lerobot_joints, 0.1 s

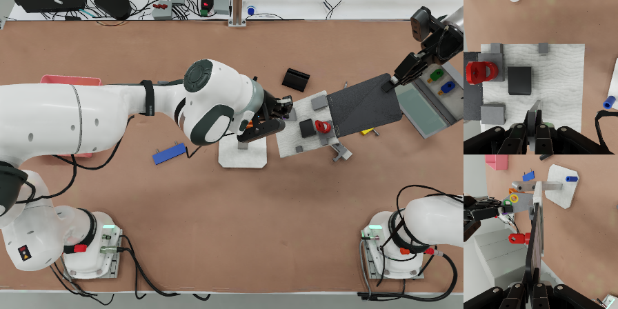R joints 1 -18 -8 -127 39 75 -31, 329 -379 417, -41 68 -61, 19 -59 -79, 8. L joints -62 7 -6 -121 -20 167 127, 298 -121 324, 17 -63 -76, -3 77 -64, 8. Camera -96 30 1036, 36 0 -93, 0 -100 0
{"right_j1.pos": 0.7, "right_j2.pos": -18.0, "right_j3.pos": -7.6, "right_j4.pos": -127.1, "right_j5.pos": 39.2, "right_j6.pos": 74.8, "right_j7.pos": -30.6, "right_grip.pos": 9, "left_j1.pos": -61.8, "left_j2.pos": 6.9, "left_j3.pos": -5.5, "left_j4.pos": -121.1, "left_j5.pos": -20.5, "left_j6.pos": 166.8, "left_j7.pos": 126.8, "left_grip.pos": 10}

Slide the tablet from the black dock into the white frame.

{"right_j1.pos": 2.1, "right_j2.pos": -17.4, "right_j3.pos": -6.6, "right_j4.pos": -129.1, "right_j5.pos": 40.6, "right_j6.pos": 77.7, "right_j7.pos": -30.8, "right_grip.pos": 1, "left_j1.pos": -61.8, "left_j2.pos": 6.9, "left_j3.pos": -5.5, "left_j4.pos": -121.1, "left_j5.pos": -20.6, "left_j6.pos": 166.8, "left_j7.pos": 126.9, "left_grip.pos": 0}
